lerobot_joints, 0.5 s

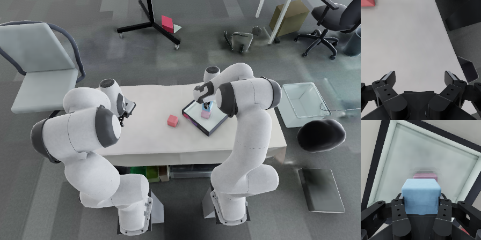R joints -3 29 5 -121 -9 150 83, 575 -233 130, 1 -3 -100, -87 49 -2, 47. L joints 2 2 4 -145 -1 147 79, 456 294 216, -1 -1 -100, -88 48 0, 85. Camera -162 -6 1209, 51 -2 -86, -8 -100 -2
{"right_j1.pos": -3.4, "right_j2.pos": 28.9, "right_j3.pos": 5.1, "right_j4.pos": -121.5, "right_j5.pos": -9.0, "right_j6.pos": 150.3, "right_j7.pos": 83.1, "right_grip.pos": 55, "left_j1.pos": 1.7, "left_j2.pos": 2.2, "left_j3.pos": 3.7, "left_j4.pos": -145.0, "left_j5.pos": -0.5, "left_j6.pos": 146.9, "left_j7.pos": 79.3, "left_grip.pos": 100}

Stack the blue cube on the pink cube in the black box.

{"right_j1.pos": -4.4, "right_j2.pos": 27.4, "right_j3.pos": 6.1, "right_j4.pos": -122.7, "right_j5.pos": -5.6, "right_j6.pos": 149.8, "right_j7.pos": 79.6, "right_grip.pos": 8, "left_j1.pos": 1.7, "left_j2.pos": 2.2, "left_j3.pos": 3.7, "left_j4.pos": -145.0, "left_j5.pos": -0.5, "left_j6.pos": 146.9, "left_j7.pos": 79.3, "left_grip.pos": 100}
